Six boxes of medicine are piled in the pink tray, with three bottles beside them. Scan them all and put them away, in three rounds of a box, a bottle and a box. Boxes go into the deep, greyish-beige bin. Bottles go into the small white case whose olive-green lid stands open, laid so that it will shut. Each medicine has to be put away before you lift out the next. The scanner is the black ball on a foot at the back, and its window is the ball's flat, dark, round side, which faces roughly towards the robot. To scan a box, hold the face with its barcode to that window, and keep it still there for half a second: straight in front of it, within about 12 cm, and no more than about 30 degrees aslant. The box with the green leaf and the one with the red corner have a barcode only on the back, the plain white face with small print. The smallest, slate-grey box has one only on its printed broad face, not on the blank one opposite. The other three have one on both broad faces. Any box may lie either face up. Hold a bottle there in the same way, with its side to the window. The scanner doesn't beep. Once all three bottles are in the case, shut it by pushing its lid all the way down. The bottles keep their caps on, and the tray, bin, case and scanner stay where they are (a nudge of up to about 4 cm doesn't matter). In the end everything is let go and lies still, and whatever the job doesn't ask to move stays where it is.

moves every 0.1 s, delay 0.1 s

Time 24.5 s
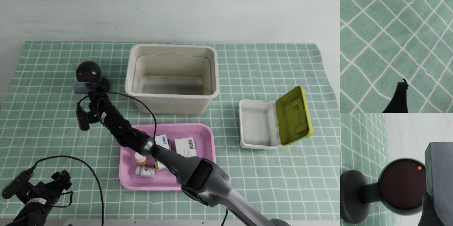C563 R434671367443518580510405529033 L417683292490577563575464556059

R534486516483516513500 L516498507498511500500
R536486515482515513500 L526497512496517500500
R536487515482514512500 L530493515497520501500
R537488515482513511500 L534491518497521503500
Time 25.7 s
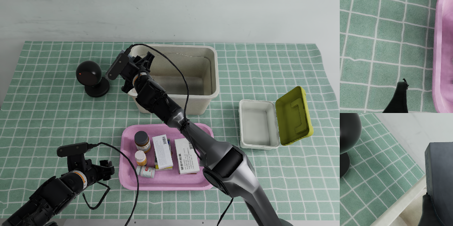C563 R471661384467548581562446557033 L450681303514586549598481505059

R534521513481506508500 L541493514501514508500
R534523512482506508500 L540494513501514509500
R533524510482506507500 L539494512502513510500
R531527509482505506500 L536495511502511510500
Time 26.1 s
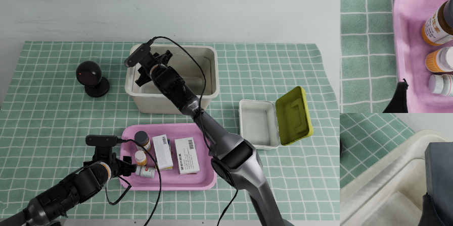C563 R483667389469560573572465560033 L465680308514587547599491487059

R530531507482505505500 L534495510502510510500
R529534506483504505500 L520496507502506507500
R528539505483504504500 L507496503501502504500
R526544503483504502500 L498496501
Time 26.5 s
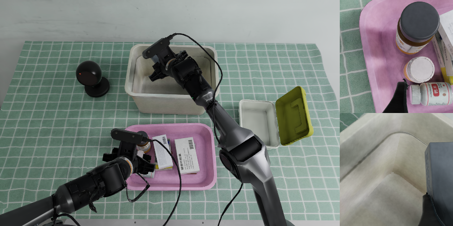C563 R495672392469569565579481559033 L476680310513587548597499475059

R525548500483504501500 L497496501
R522551498484503500500 L497496501
R520551497484503499500 L497497501
R517550498486503498500 L498497501
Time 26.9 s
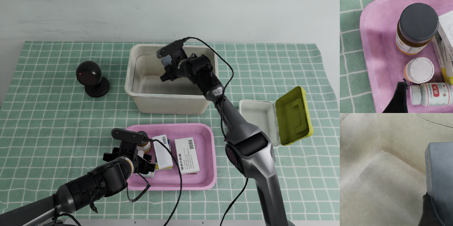C563 R504682393470577556583492556033 L476680310512587548597500476059

R516548498487503498500 L499498500
R513545499490502498500
R511543501491502499500
R509542501493502499500
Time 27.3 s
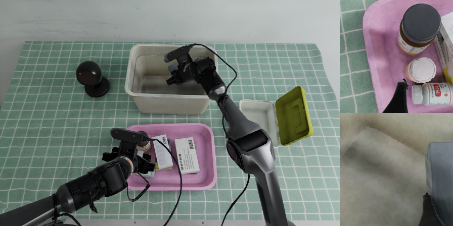C563 R509692393473583549585497553033 L475679310511587548597501476059

R506540501494501499500
R503532501496501499500
R501528500
R499526499
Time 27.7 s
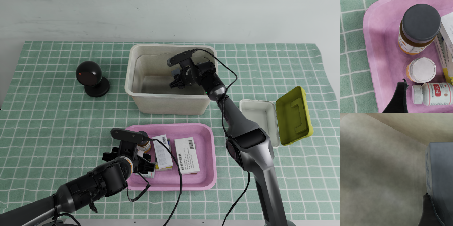C563 R512700394475585546586498551033 L475679310511587548597501476059

R499525499
R499524499
R500524499
R500524499
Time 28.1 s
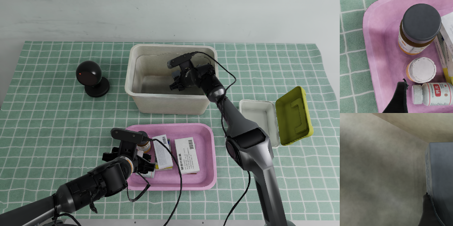C563 R512704394475585546586498551033 L475679310511587548597501476059

R500524498
R499522498
R499519498
R499516497
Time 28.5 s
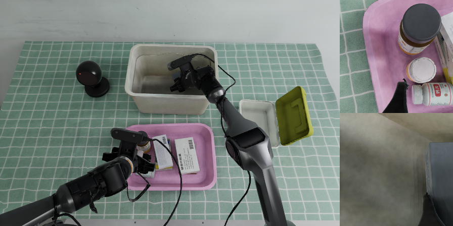C563 R512707394475585546586498550033 L475679310511587548597501476059

R499515497
R499514497
R499511498
R499508499
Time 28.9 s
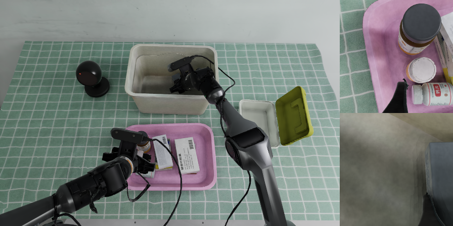C563 R512709394475586545586499551033 L475679310511587548597501476059

R500504499
R500501500
hold
hold
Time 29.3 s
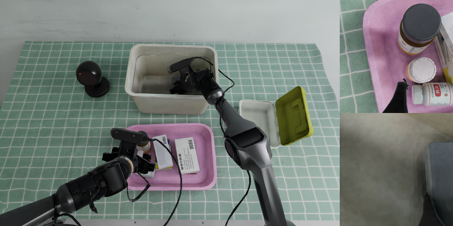C563 R512711393475586544586499551033 L475679310511587548597501476059

hold
R500499500500500500517 L499504501500504500500
R500499500500500500517 L499508502500507500500
R500495500500500500510 L499513503500512500500
R500490500 L500517503499514499500
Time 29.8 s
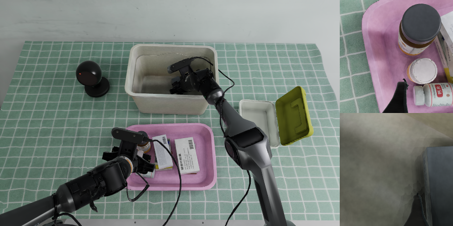C563 R512711393475586544586499551049 L475681311512587547596502472059

R500483499 L501520504500515499500
R500478498 L501521504500516499500
R499474497 L502524505500513499500
R498469496500499500500 L503526506500510499500
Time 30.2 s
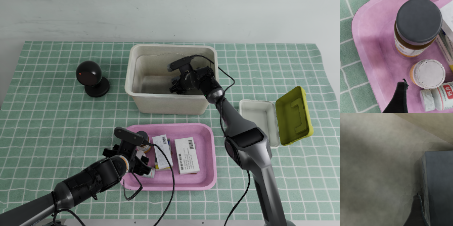C563 R512708394475586544586499551049 L474686312519587545590503457059

R497466494501498500500 L505528506500505498500
R495464492502497501500 L505529506
R495462490502496501500 L505526506
R495461489502495501500 L503522507
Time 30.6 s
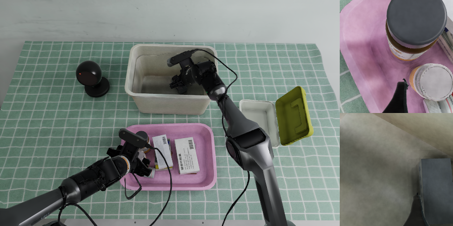C563 R512699393474586544585499552049 L476694314522587543587502451059

R497461485501494501500 L502518505
R499460483501493502500 L501515504
R502460479501492503500 L501514503
R504463475500491503500 L501514503
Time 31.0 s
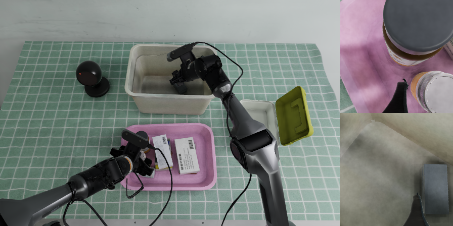C563 R511687390469584545582500558049 L477699315523587543587502451059

R509468473500491502500 L500511502
R511470472501491502500 L499508501
R512471470502490502500 L499505500
R511471470503490503500 L499505499
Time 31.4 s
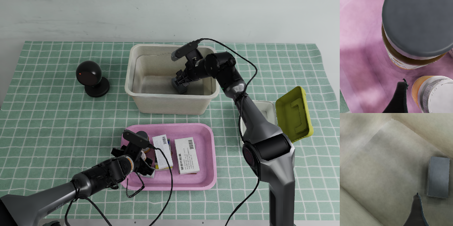C563 R513676382462582542575502566049 L477701316523587544587502451059

R511471470504490504500 L499505499
R510473471504491504500 L499505499
R507481480503493503500 L499504499
R506484481503494502500 L499502500
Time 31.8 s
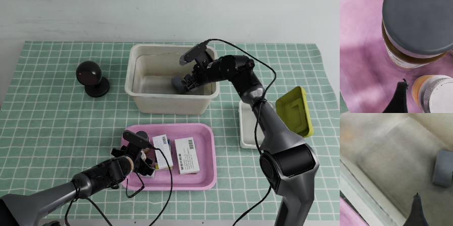C563 R516667373454579540568502573049 L477702316523587543587501451059

R506486481503495502500
R506486481503495502500
R505487485503496502500
R504489488502496502500
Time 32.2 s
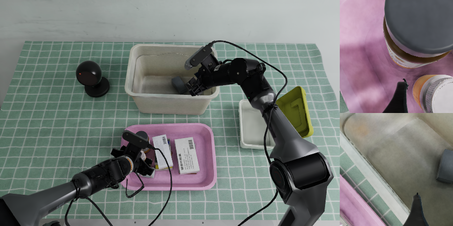C563 R518663367450577540564501577049 L477702316523587543587501451059

R504491489502497501500
R503492489501497501500
R503493489
R503493489501498501500
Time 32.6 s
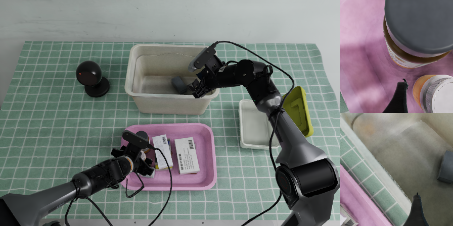C563 R519661365448576540561500579049 L477702316523587543587501451059

R503494489501497501500
R502494490501497501500
R501495493
R501497494
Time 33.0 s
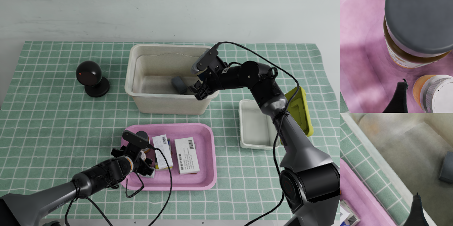C563 R520659362446574540559500581049 L477702316523587543587501451059

R500498495
R500499496
R500499496
R500499496
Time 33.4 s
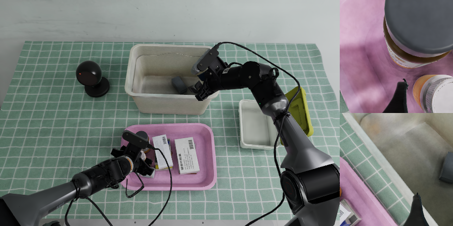C563 R520659362446574540559500581049 L477702316523587543587501451059

R500498497
R500499498
hold
hold
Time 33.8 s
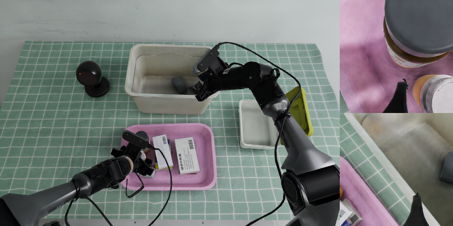C563 R520658361446574540559500581049 L477702316523587543587501451059

hold
L500500500500500500470
L500500500500500500470
L500500500500500500482
L500500500500500500495
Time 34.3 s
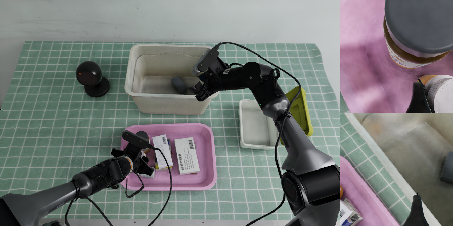C563 R520658361446574539559500581049 L477702316523587543587501451035

L500500500500500500495
L500500500500500500495
L500500500500500500505
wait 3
L500490500
L500481500
L493471498498498501500
L488462497497496500500
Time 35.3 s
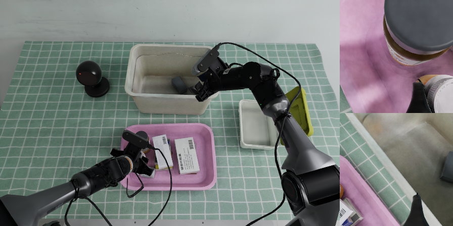C563 R520659361446574539559500581049 L476701316522588542587501451035

L479462501496494499500
L473465504494493498500
L470471511494492498500
L470474517494492498500
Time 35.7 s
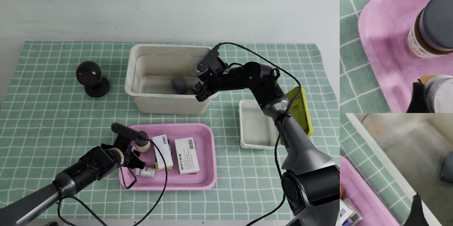C563 R520659361446574539559500581049 L469691317519590538591499458035

L470479522495492497500
L471482525496492496500
L473487527496493496500
L474490528496493496500
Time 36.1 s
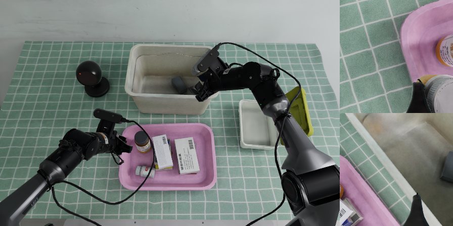C563 R520659361446574539559500581049 L459685325518592535594494468035

L474492529496493496500
L474492529496493496500
L474493530496493495500
L475493530497493495500
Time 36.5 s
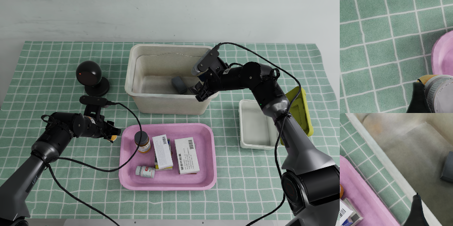C563 R520659361446574539559500581049 L449684335519593533597489477035

L475493530497494495500
L475493529497494494500
L475493529498494494500
L475494529498494494500
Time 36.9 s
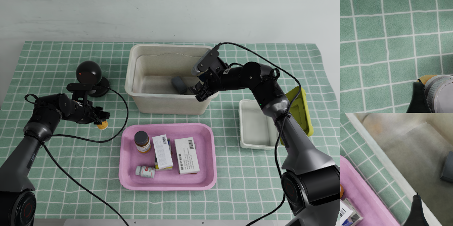C563 R520659361446574539559500581049 L440683346521593531597483486035

L475494530498495493500
L476494529498495493500
L485494519499497495500
L488494516499497496500
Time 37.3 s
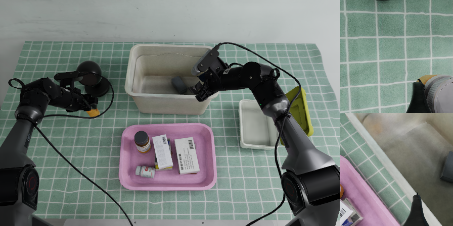C563 R520659361446574539559500581049 L431683356524592531597476494035

L489493515499497496500
L488493516499497495500
L491494512500498496500
L493494510500499496500
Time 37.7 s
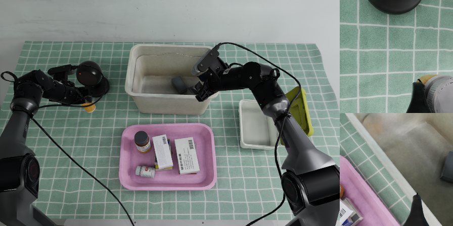C563 R520659361446574539559500581049 L426683361526591531596473498035

L495494508500499497500
L495494508
L496494507500499498500
L496494506
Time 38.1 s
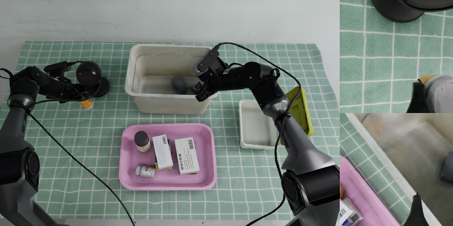C563 R520659361446574539559500581049 L424683365528591531596471500035

L496494506500499497500
L497494506500499497500
L499494504
L501494502
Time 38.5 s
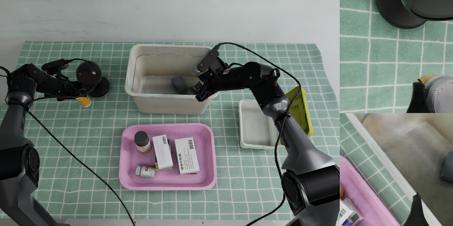C563 R520659361446574539559500581049 L422683367529591531595470501035

L502493500
L502493500
L502494500
L502494500
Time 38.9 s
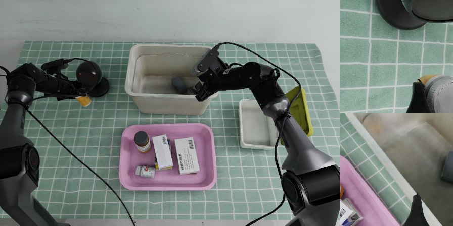C563 R520659361446574539559500581049 L421683367529591531595469501035

L502495500
L501496500
L501497500
hold
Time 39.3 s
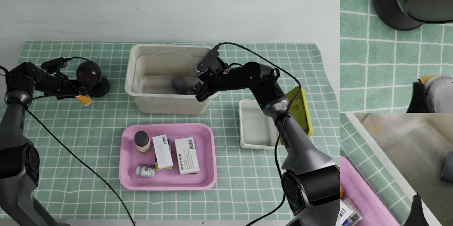C563 R520659361446574539559500581049 L422682367530590531595468501035

hold
hold
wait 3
R500500500500500500511 L509498496500500498500
R500500500500500500511 L518498493500500496500
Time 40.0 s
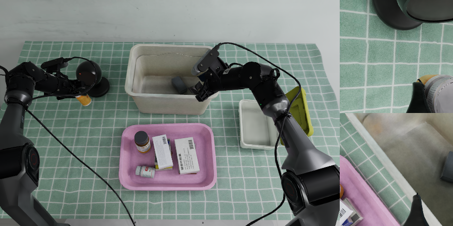C563 R520659361446574539559500581051 L422681367530590531595468501035

R500500500500500500505 L529496488500500494500
L537496486501501493500
L541495485501501493500
L542494486502500493500
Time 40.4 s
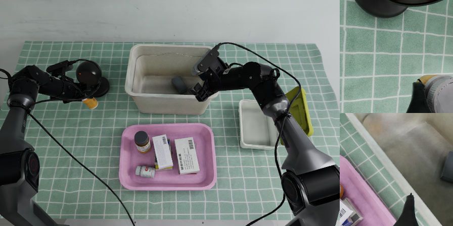C563 R520659361446574539559500581059 L430680363536588530593462501035

L541494486502500493500
L541494486502499493500
L541495486501500493500
L541495485501499492500
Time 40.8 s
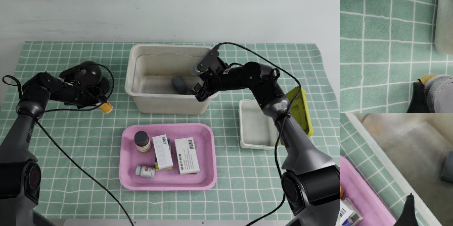C563 R520659361446574539559500581059 L443678357543585530589455500035

L541495485501499492500
L540495485502499492500
R499503492500497502500 L540495486502500493500
R498506484499493505500 L540495486502500493500
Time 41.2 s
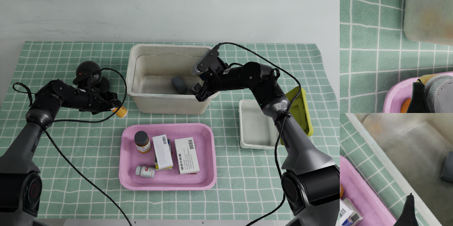C563 R520659361445574539558500581059 L457677352551581530585447500035

R498509475500489507500 L541495486501499493500
R497510471500487509500 L541495485501499493500
R496511468501486510500 L540496485501499493500
R496511466501485511500 L540497485501499493500
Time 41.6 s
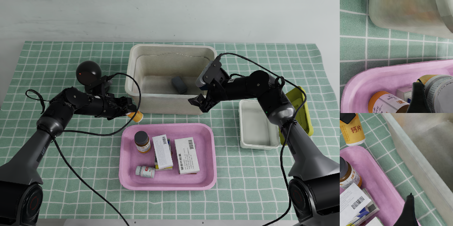C563 R520662352436570531548506587059 L470675347557577530580441499035

R496511465501484511500 L539498484501499493500
R495511464501484511500 L539498483501498493500
R495512463501485512500 L538498483501498493500
R495512464502485512500 L537499483500499494500
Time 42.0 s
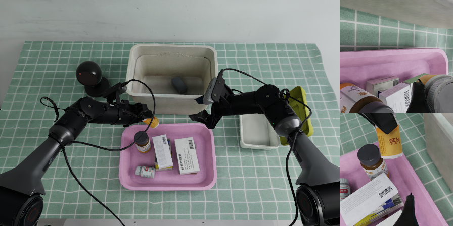C563 R518666341423561521533510594059 L483674341563572530576435499035

R496507475502490509500 L525500489500499496500
R497505480502491507500 L522500490501499496500
R498504482501493506500 L520500490501498497500
R498504482501493506500 L521500490501499497500
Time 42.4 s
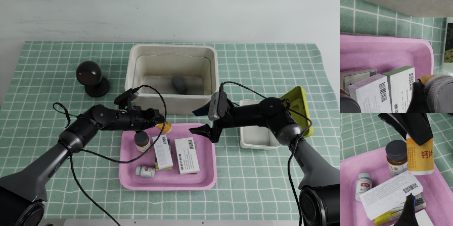C563 R517669333416553513521510597059 L493674336566569530572430500035

R498503485500494505500 L516500492
R498501491500496504500 L512500493501499498500
R499500495500498502500 L510501494
R499499497 L509501495501499498500
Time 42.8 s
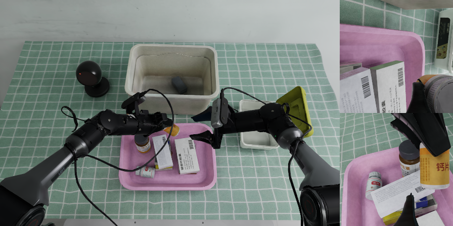C563 R517670329413549509516510598059 L498674334568567530570428500035

R499499498 L509500495
L508501495
L508501495
L507501496501499499500
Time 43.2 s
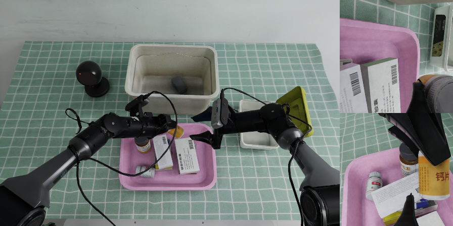C563 R517670329413549509516510598059 L501674332570565530568427500035

L505501497
L502501498
hold
L500502499
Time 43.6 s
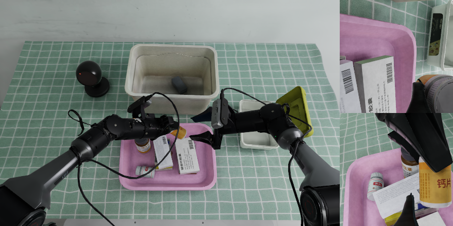C563 R517670328413548509515510598059 L503674331570564530567426501035

L500502499
hold
hold
hold
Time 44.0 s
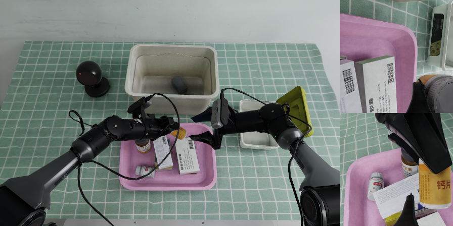C563 R517670328413548508515510598059 L503674331570565531568426501035

hold
hold
hold
R493505501
R486509502
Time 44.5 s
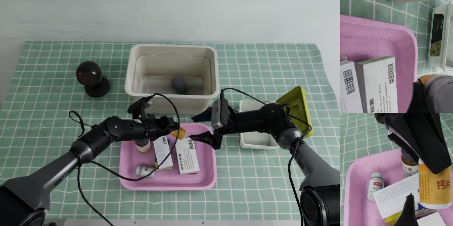C563 R517670328413548509515510598059 L503674331570565531568427500035

R481513503
R479516503
R482515504500500499500
R485514504
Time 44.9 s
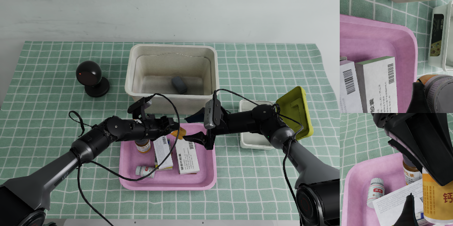C563 R511672329412547508515511598059 L503674331570565531568427500035

R488512503
R489510504
R491508504
R492508504
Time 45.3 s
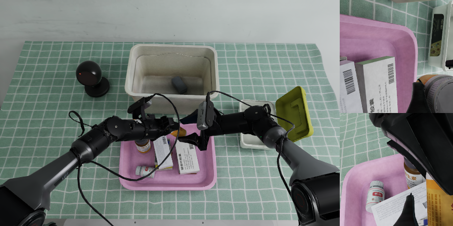C563 R507675329412547507515512598059 L503674331570565531568427500035

R492507504
R491507504
R493506504
R496505504
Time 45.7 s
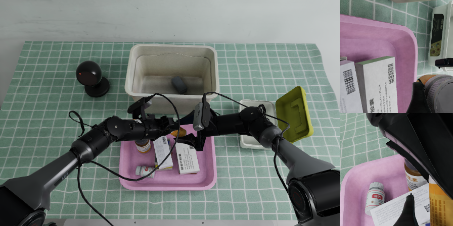C563 R505677329412548507515512598059 L503674331570565531568427500035

R498503504
R498503504
R498503503
R498503503
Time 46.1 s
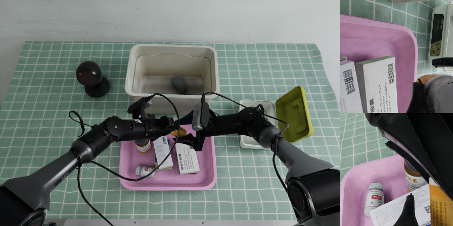C563 R505677329412548507515512598059 L503674331570565531568427500035

R499502503
R499500502
R500500501
hold
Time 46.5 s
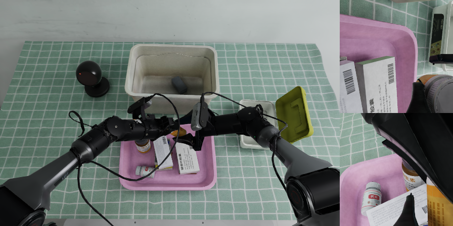C563 R504678330413548508515511598059 L503674331570565531568427500035

hold
R500500500500500500470
R500500500499500500470
R500500500499500500483
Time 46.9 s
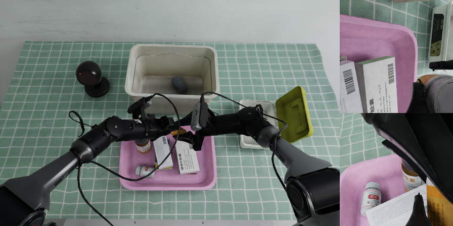C563 R504678330413548508515511598041 L503674331570564531568427500035

R500500500499500500494
R500500500500500500494
R500500500500500500494
R500500500500500500504
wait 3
L500500499499500500524
L500500500499500500524
